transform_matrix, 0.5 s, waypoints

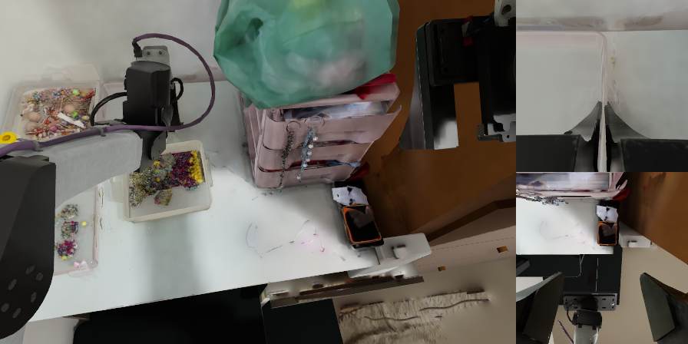R 274 -273 320, 50 -1 -87, 0 -100 2, 87. L 577 64 24, 86 -3 -51, -3 -100 1, 3. Camera 122 -26 564, 46 -14 -88, -16 -98 8
right matrix: 0.867 0.003 0.498 0.274 0.011 -1.000 -0.012 -0.273 0.497 0.016 -0.867 0.320; gripper: 0.087
left matrix: 0.508 -0.030 0.861 0.577 -0.010 -1.000 -0.029 0.064 0.861 0.006 -0.508 0.024; gripper: 0.003

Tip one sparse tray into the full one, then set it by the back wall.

right matrix: 0.867 0.003 0.497 0.274 0.011 -1.000 -0.012 -0.273 0.497 0.016 -0.867 0.320
left matrix: 0.503 -0.001 0.865 0.579 -0.003 -1.000 0.000 0.067 0.865 -0.002 -0.503 0.023; gripper: 0.000
